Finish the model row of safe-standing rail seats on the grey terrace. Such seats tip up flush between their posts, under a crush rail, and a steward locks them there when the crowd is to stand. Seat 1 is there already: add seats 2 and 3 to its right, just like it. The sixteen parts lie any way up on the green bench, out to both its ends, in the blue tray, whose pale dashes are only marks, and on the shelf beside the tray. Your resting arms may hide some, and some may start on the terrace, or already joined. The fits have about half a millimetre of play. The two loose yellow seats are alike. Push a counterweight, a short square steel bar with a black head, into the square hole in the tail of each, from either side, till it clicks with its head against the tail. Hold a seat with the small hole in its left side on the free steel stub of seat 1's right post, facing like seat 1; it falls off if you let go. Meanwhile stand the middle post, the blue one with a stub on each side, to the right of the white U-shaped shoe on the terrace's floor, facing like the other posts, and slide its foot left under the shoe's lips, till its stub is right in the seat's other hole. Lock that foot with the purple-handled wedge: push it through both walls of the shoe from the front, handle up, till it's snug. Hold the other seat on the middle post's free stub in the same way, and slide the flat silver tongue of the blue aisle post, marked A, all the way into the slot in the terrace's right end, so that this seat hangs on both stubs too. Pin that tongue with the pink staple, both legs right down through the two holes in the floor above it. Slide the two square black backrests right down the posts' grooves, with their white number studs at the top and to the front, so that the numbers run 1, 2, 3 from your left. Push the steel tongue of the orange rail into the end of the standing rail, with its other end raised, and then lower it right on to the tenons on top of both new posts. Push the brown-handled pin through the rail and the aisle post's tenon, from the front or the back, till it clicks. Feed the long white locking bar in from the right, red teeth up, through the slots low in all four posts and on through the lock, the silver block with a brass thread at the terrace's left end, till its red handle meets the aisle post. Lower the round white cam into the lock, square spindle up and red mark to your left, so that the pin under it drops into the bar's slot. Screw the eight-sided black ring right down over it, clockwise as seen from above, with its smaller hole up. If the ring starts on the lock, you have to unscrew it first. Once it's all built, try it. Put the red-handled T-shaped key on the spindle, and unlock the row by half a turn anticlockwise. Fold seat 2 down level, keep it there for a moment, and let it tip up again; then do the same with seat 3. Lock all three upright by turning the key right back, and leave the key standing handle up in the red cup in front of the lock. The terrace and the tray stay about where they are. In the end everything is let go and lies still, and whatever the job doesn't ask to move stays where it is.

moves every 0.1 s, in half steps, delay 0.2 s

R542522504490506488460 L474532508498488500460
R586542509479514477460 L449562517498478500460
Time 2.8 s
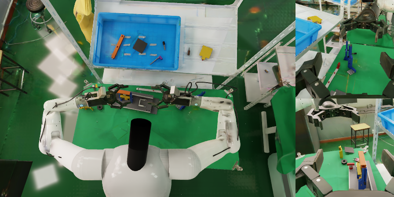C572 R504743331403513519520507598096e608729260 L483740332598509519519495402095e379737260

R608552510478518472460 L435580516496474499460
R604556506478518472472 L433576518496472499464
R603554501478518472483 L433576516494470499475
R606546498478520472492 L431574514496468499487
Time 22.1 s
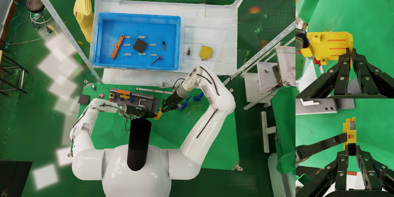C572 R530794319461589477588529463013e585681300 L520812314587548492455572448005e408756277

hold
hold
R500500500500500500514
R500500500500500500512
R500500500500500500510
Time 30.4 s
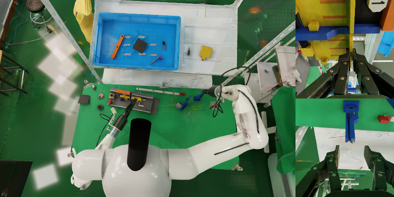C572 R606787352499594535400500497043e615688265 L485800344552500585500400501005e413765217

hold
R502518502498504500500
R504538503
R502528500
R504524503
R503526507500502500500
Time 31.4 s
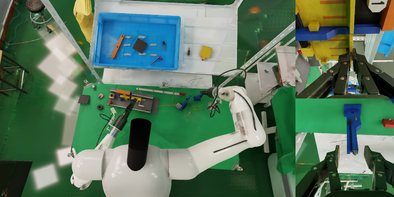C572 R606796353500594534400500500043e614690266 L485800344552500585500400501005e413765217

R500516502
R500516502
R500516502
R500516502
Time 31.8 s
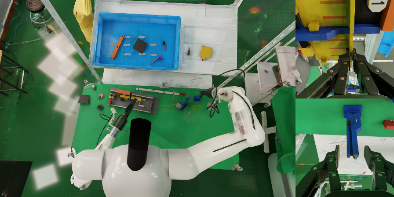C572 R606799353500594534400500500043e614691267 L485800344552501585500400501005e413765217

R500508502
hold
hold
hold
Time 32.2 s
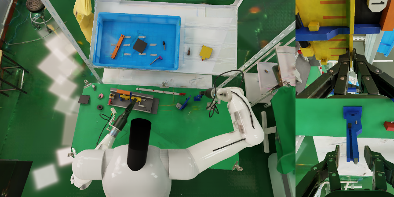C572 R606801354500594534400500500043e614692267 L485800344552501585500400501005e413765217

R502500500500500500460
R502500500500500500460
R500500500500500500468
R498500500500500500481
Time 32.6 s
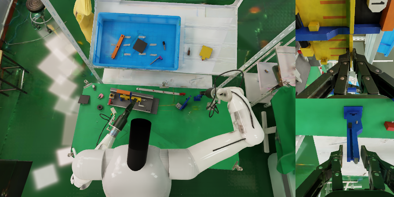C572 R607801354500594534400500500020e614692267 L485800344552501585500400501005e413765217

R498500500500500500481
R498500500500500500481
hold
hold
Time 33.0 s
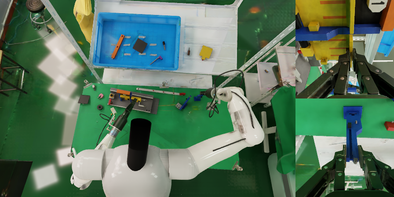C572 R606801354500594534400500500020e614691267 L485800344552501585500400501005e413765217

R500494500
R500488500
R500466502
R500446502
R499436506
R501436504
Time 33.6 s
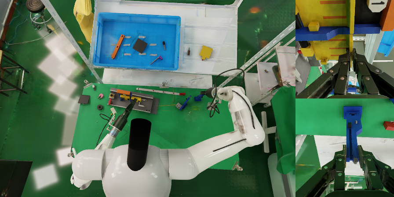C572 R606797353500594533400500500020e614690267 L485800344552501585500400501005e413765217

R501460504
R497486504
hold
hold
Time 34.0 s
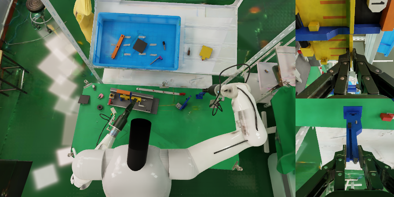C572 R606788353500594534400500500020e613687267 L485800344552501585500400501005e413765217

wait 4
R460498522506486503490
R417498542511470508490
R394496547513462510490
R397494541513464508490
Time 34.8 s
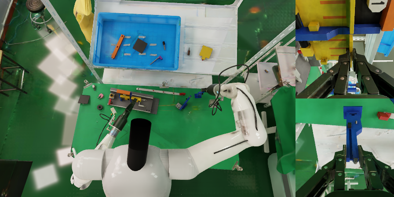C572 R602787356496593536400499493020e613687268 L485800344552501585500400501005e413765217

R403494528508464503490
R407494514504462501490
R415496499501462496490
R425500487497462491490
